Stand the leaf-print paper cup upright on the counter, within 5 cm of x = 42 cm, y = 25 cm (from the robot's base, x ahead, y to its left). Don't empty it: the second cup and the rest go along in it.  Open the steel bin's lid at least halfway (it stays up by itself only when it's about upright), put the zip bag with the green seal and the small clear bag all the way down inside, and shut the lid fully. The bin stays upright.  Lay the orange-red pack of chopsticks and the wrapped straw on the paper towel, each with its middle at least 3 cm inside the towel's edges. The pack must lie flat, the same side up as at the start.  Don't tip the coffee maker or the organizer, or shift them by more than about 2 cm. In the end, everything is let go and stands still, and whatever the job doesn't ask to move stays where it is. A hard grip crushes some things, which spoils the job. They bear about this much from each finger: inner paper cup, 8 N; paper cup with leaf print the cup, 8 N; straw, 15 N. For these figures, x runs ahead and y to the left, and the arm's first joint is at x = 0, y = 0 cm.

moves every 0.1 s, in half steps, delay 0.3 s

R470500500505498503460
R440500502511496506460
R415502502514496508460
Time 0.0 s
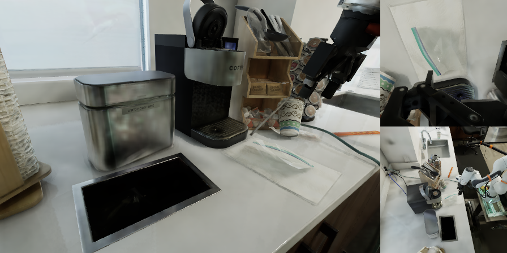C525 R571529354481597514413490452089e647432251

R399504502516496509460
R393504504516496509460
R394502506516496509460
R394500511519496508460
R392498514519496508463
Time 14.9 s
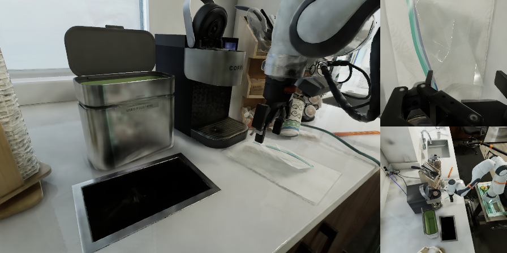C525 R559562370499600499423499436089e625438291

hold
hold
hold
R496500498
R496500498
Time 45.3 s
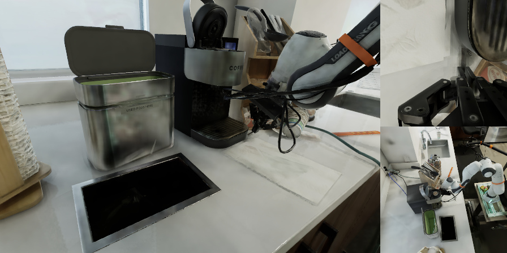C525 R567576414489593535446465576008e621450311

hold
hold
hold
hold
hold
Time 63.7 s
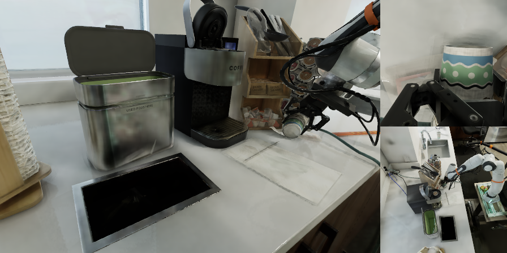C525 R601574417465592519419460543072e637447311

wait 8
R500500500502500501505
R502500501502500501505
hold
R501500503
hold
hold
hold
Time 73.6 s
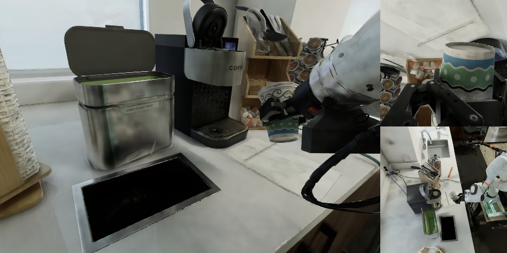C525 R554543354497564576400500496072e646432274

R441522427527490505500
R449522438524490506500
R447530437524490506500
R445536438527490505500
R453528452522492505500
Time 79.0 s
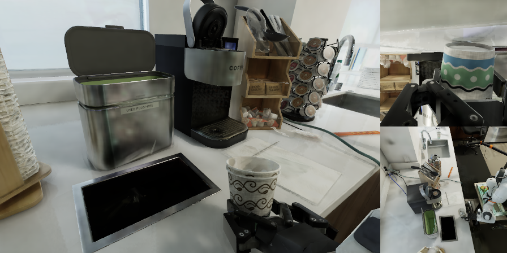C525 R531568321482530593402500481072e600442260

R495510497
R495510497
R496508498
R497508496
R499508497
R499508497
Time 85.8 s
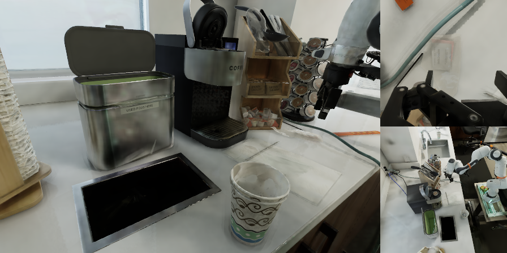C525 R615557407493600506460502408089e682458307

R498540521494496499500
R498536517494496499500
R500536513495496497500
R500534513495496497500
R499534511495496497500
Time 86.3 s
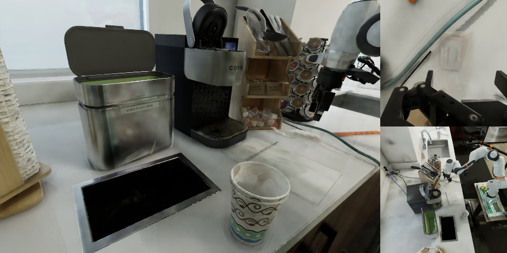C525 R614560412493600505461502408089e681462312

R500532509495496497500
R500530504495496497500
R500526500495496497500
R499524497495496497500
R500524496495496497500
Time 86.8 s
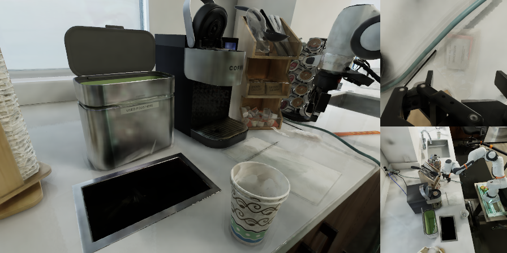C525 R614563415493600505461502408089e680464314

R500524496495496497500
R499522497496496500500
R498516499
R500508500
hold
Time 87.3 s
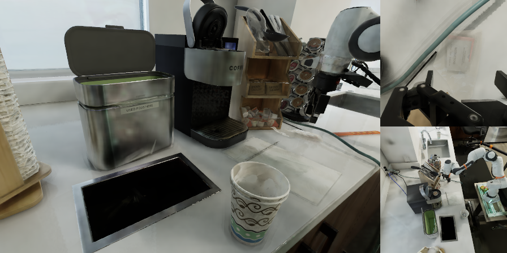C525 R614564415494600504462501407089e680465315

R502496501
R500494500
R501494498
R499494497
R499494497
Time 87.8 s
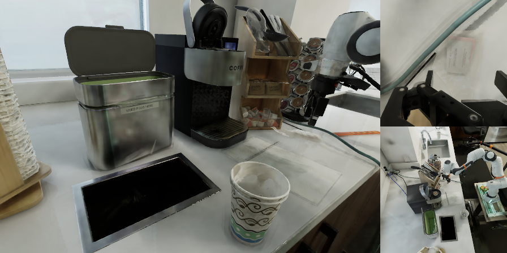C525 R614566415493600502463500407089e681468317

R499494497
R501496498
R502496496
R504498497
R504498497
R504498497
R504498497
R504498497
R502500496
hold
R500502496
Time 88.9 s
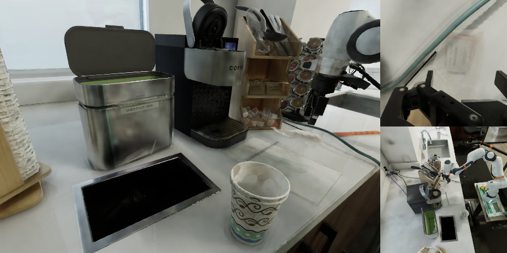C525 R614566415493600503463500407089e681467317

R500502496
R500502496
R500524496500504500473
R500542496500508500473
R499548497500510500477
R496550503502510501487
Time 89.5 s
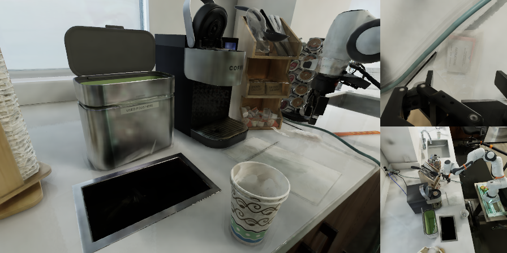C525 R614566415494600503463500407086e681467317

R490548510504508502500
R485544515505506503500
R483538516505504503500
R483536516504504505500
R480534516506502506500
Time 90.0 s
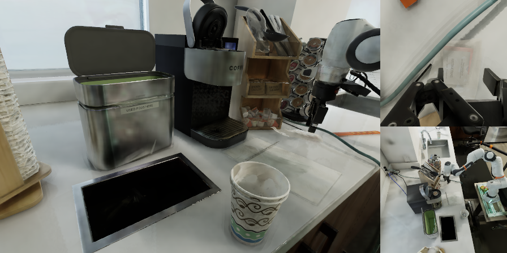C525 R616572412496600501460499409062e681468317

R480534516505502507500
R480536516505502507500
R480534516503502506500
R480530516503502506500
R480524516505502507500
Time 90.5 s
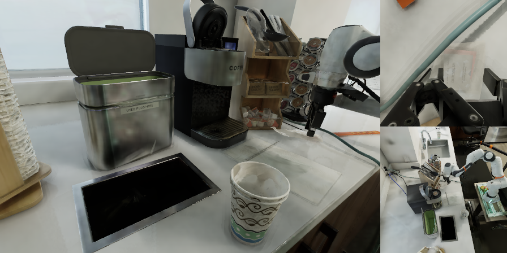C525 R616576412496600501459499409062e680469318

R481518519505502507500
R481516519505504507500
R482516517503504506500
R482516517503502506500
R485516515504502505500
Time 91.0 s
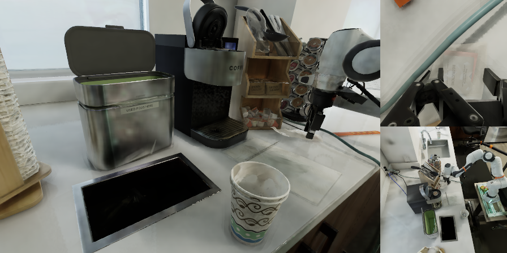C525 R616577412496600501459499409062e681470319

R488512514
R494506511
R498500508
R500500504
hold
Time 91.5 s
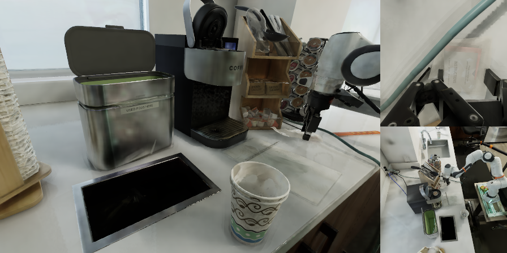C525 R614580414494600503458500409062e681472320

hold
hold
hold
R501500498498500499460
R501500498498500499460
R502496496498500499460
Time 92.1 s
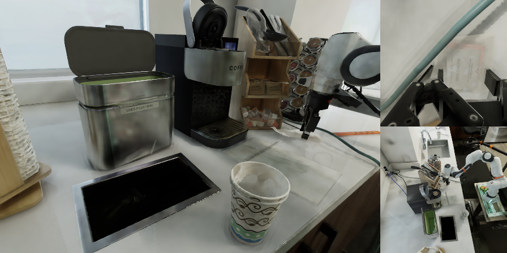C525 R613580414493600503458500409062e681472320

R507498492498500499460
R507502490498500499461
R507502490498500499461
R507502490498500499461
R507502490
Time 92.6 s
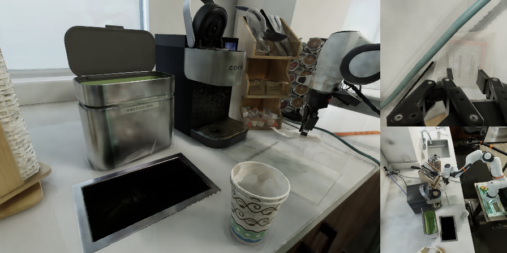C525 R613579415493600504458501409039e681472320

R507502490
R507502490
R507502490
R507502490
R507502490
R507502490
R507502490
R507502490
R507502490
R507502490
R507502490
R510474481
R513448471
R510422453498498499490
R505402432497496496490
R492396400498492495490
R481398376499488490490
R471404359499486488490
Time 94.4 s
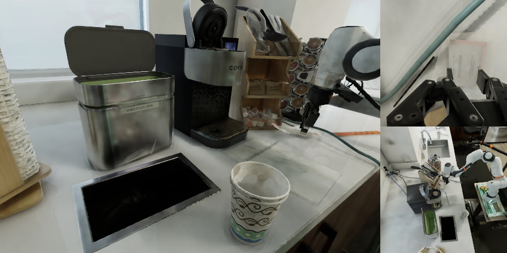C525 R612572414490599505458501409039e682469317

R471412352498486487490
R472418351499488486490
R475424352499488486490
R491454386498492487490
R507482420495496488490
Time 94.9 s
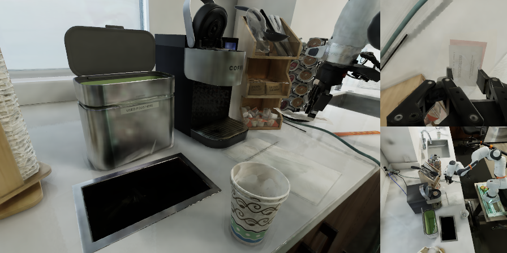C525 R602552398489599508465503406039e685459305

R519506449494498490490
R521514461493500492490
R518512467492500493490
R515510467492500493490
R513506473494498494490
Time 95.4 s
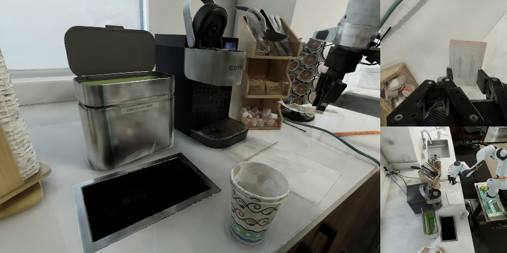C525 R599545387491599510468506405039e685453296

R508502481497498494490
R506500489
R504500497
hold
hold
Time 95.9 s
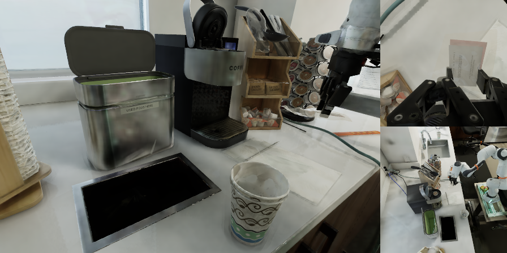C525 R601546383494600506468504405039e685452295

R500498504
R498498504
R498498504
R498498504
R498498504
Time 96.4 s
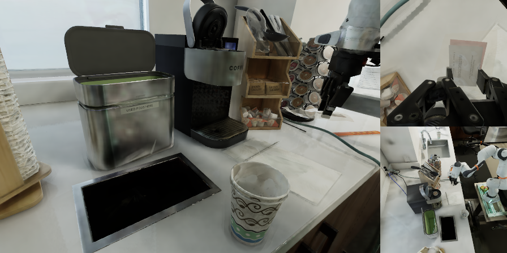C525 R601546383495600506469505405039e684451294

R496498503
R496498503
R496498503
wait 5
R496494500e503502499
R492478502505498503490e499494490
R483450507510496503490e493484476
R473418508516492504490e483470459
R467390507520488504490e471456441
R460374503525486500490e456442426
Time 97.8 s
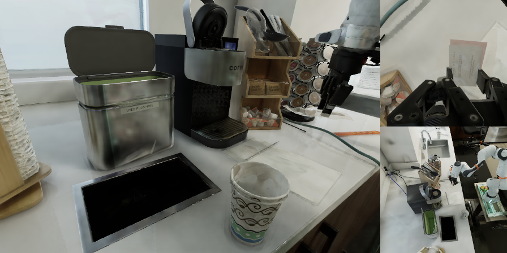C525 R600544384493600507469505405039e684451292

R449372497529484497490e435432415
R436380488530480491490e414424410
R420398480530476487490e394422411
R406422472527474483490e377426416
R394450465524472481490e365432425
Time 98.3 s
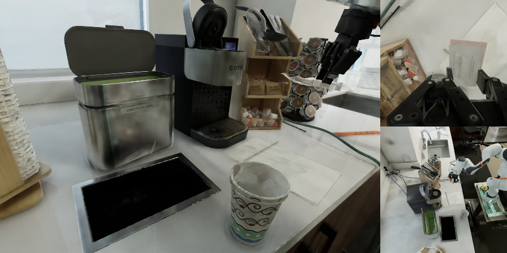C525 R590518382485597519478516404039e680445283

R384482462520470479490e360440436
R379512459514470478490e357450450
R379540459510470478490e358462464
R383562460504470480490e364472479
R391576462499472481490e373480491
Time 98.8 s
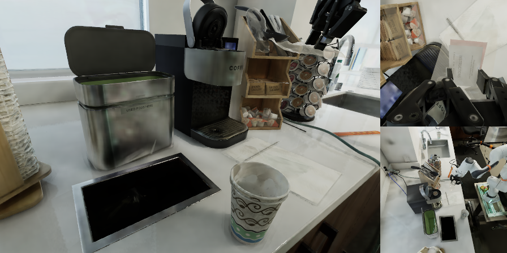C525 R569502371485594531499531405039e665435269

R401584465495474484490e385486502
R414586470493476487490e399492509
R428582477494480490490e415496513
R446572487495486493490e431498515
R465558497496492495490e449500515
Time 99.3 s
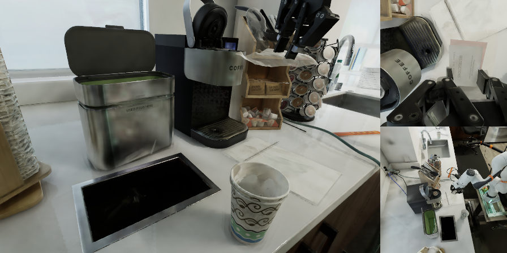C525 R548509359488595528521530407039e647431264

R481544506495496497490e465500515
R493534512
R499530515
R499528515
R500530513
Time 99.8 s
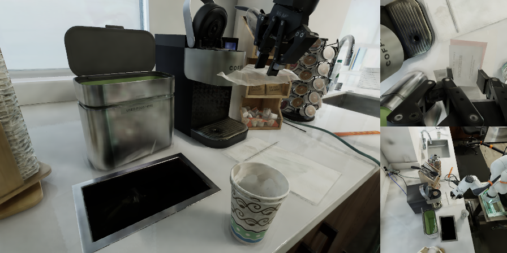C525 R541515355488596525528527408039e640431264

R497528510
R496522507
R496512503
R497502501
R500494500
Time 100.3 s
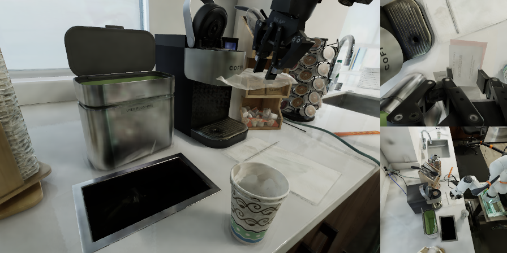C525 R541519357489596524528526408039e638431265

R501492498
R503494499
R504498497
R505498496
R505498496
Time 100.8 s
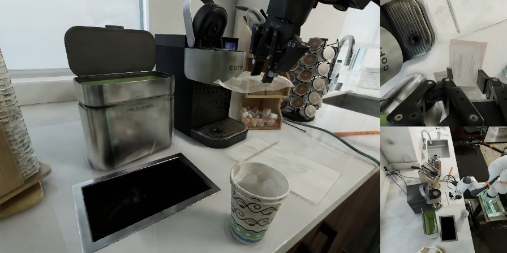C525 R540519357489596524528526408039e637431266

R505498496
R505498496
R505498496
R505498496
R505500496
R505500496
R505502496
R505504496
R505504496
R505504496
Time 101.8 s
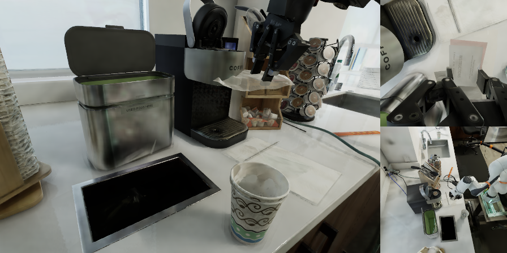C525 R540519357489596524528527408039e637431266

R504502497
hold
hold
hold
hold
hold
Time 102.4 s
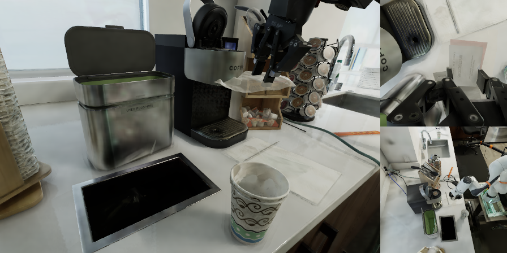C525 R541519357489596524528526408039e637431266

R472496510503494499490
R444492520505490498490
R416488530507484499490
R419490531507486499490
R409494542506486497490
R403496550508484498490
R391494555509482496490
R411498547509486496490
R406498547509486496490
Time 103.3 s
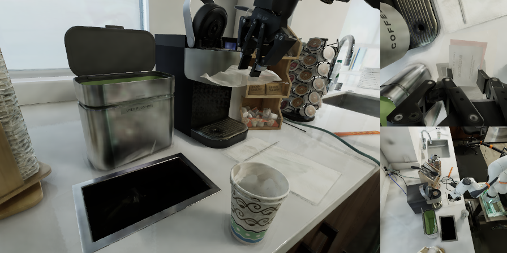C525 R530516358486596525535529411039e632432270

R404498548509484496490
R393494551509482496490
R413496544507486495490
R409498546507486495490
R405498546508486493490
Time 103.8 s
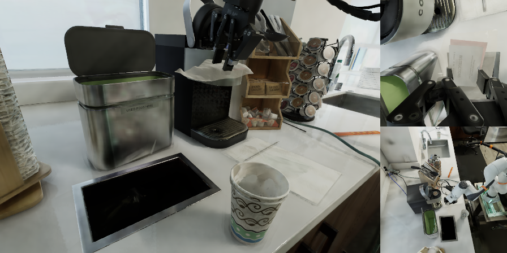C525 R516514363484595528543532416039e623434276

R394496549510484494490
R411500543507488495490
R408502544507486495490
R404502548507484495490
R393498551510484494490
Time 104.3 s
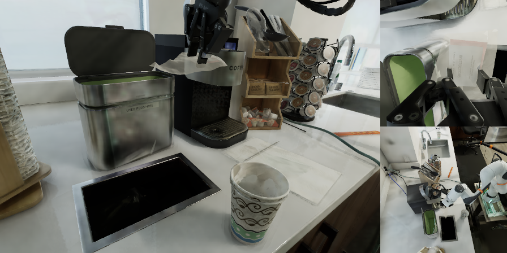C525 R503512368482594530550535421039e614438282

R385504556510484494490
R383514562509486496490
R392520560507488495490
R399536568506492497490
R406544569505496496490
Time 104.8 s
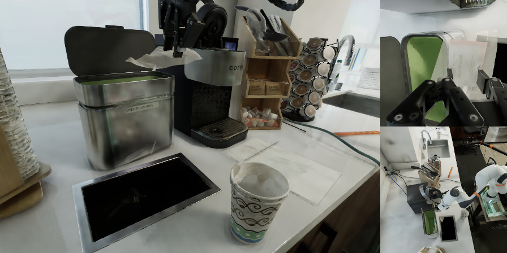C525 R488510373480593531558537427039e603446289

R417544564505498496490
R430550553
R442552544
R454552534
R465540527505500498490
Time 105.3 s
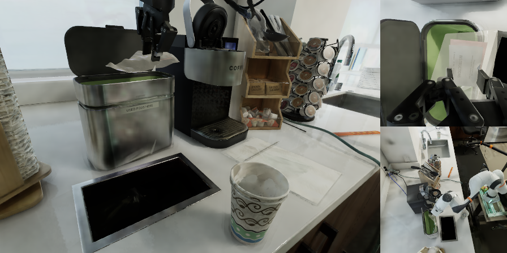C525 R476515381480593531560536429039e592457297

R474536522505500498490
R479532518505500498490
R483532516505500498490
R483534516507500499490
R483534516507500499490
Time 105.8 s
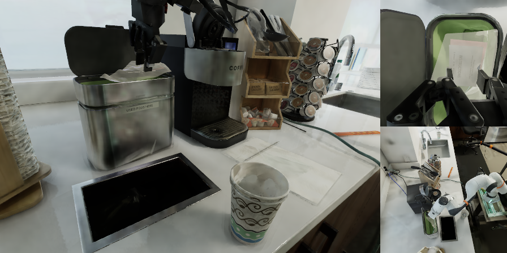C525 R472521384481593530560536429039e587464300

R483536516507500499490
R483536516506500501490
R483530516508500502490
R483526516508500502490
R485522515508500502490
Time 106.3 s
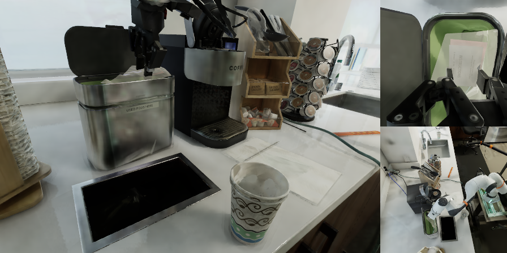C525 R472524384482594530561535429039e586465300

R485520515506500501490
R486520513506500501490
R486520513506500501490
R487518511506500501490
R491514509
